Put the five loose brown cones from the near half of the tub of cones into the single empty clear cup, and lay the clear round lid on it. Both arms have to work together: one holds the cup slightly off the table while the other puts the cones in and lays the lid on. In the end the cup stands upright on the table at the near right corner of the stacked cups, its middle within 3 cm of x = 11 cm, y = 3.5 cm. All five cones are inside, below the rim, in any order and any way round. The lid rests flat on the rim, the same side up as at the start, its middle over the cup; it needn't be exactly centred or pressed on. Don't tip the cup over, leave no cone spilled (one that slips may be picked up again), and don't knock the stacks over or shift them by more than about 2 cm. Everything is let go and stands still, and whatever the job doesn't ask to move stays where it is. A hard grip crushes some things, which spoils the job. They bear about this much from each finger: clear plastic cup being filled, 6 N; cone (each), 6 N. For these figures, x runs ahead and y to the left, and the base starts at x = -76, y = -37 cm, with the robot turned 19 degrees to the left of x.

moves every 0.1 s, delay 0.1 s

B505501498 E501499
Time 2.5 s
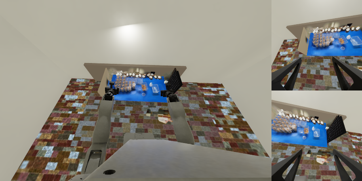C560 R585688358507565576599485503089e580652208 L438683360490561579599516500089e449651209 E500560

R500502499 B510501499
R500502499 B515501499
B518501499
B519501499
B519502499
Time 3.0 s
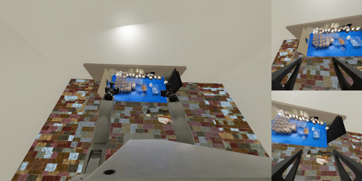C560 R585687360508565576599485502089e578651210 L438682363491561579599516498089e447650212 E500560

B519502499
B520502499
B520502499
B520502499
B520502499
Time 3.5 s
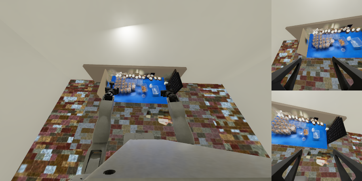C560 R585688360508565576599485503089e580651210 L438683363491561579599516499089e449651212 E500560

B519502499
B519502500
B519502500
B520502499
B520502499
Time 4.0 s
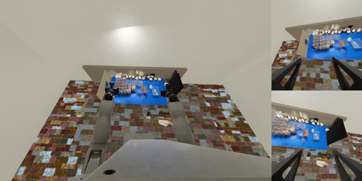C559 R583687360509565576599485502089e576650210 L437682365492561579599516498089e445650213 E500560

B520502499
B520503499
B519503499
B519503499
B519502499
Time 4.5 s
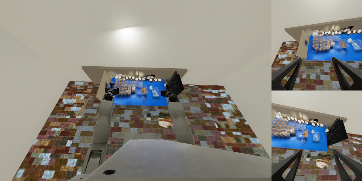C560 R585687359508565576599485502089e579650209 L438682363491561579599516499089e448650211 E500560

B520502499
B520502499
B520502499
B520502500
B519502500
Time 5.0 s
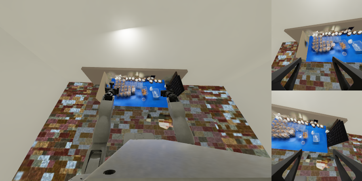C560 R586681360508565576599485502089e579644210 L439676364491561579599516498089e448644213 E500560

B519502499
B519502499
B520502499
B520502499
B520502499
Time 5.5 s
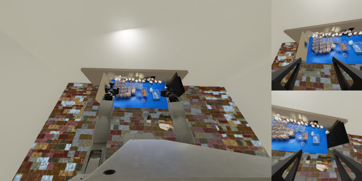C560 R586687360508565576599485503089e581650210 L439681362491561579599516499089e450650211 E500560

B520503499
B519503499
B519503499
B519502499
B519502500
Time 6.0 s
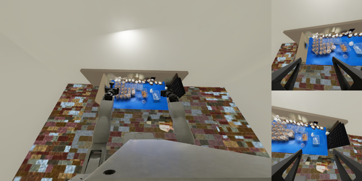C560 R583683360508565576599485502089e577646210 L436678364491561579599516499089e446646212 E500560

B520502500
B520502499
B520502499
B520502499
B520502499
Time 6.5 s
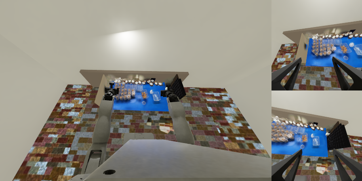C560 R585685359508565576599485502089e579648209 L438680363491561579599516499089e448648211 E500560

B519502499
B519502499
B519502499
B519502499
B520503499
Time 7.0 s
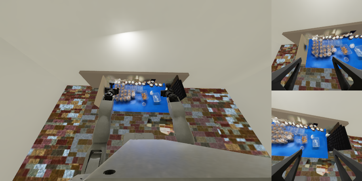C560 R587681362509565576599485502089e580645212 L441676367492561579599516498089e449645215 E500560

B520503499
B520503499
B520502499
B520502500
B519502500
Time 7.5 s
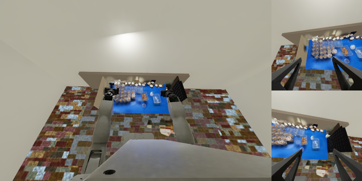C560 R582686358508565576599485502089e576649208 L435681362491561579599516499089e445649210 E500560

B519502499
B519502499
B519502499
B520502499
B520502499
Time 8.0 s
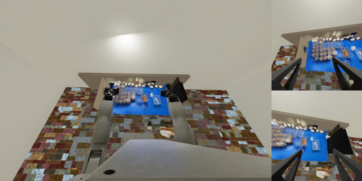C560 R584688357509565576599485502089e577652207 L437683362492561579599516498089e446651210 E500560

B520502499
B520502499
B520502499
B519503500
B519503499
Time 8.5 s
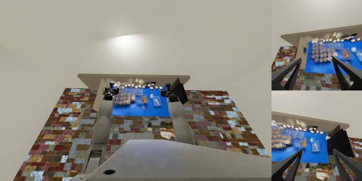C560 R586687363508565576599485502089e580650213 L439682366491561579599516499089e449650215 E500560

B519503499
B519502499
B520502499
B520502499
B520502499
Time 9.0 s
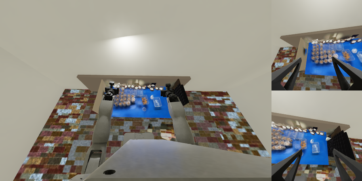C560 R584688359508565576599485503089e578651209 L437683362491561579599516499089e447651211 E500560

B520502499
B519502499
B519502499
B519502499
B520502500
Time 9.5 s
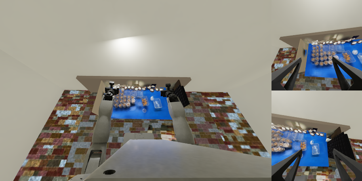C560 R582684359508565576599485502089e576648209 L435679363491561579599516498089e445647211 E500560

B520502500
B520503499
B520503499
B519503499
B519502499
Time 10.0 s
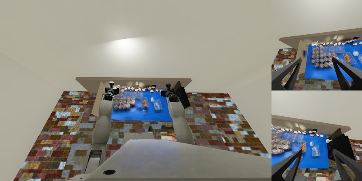C560 R583686357509565576599485502089e576649207 L437681362492561579599516498089e445649210 E500560

B519502499
B519502499
B520502499
B520502499
B520502500
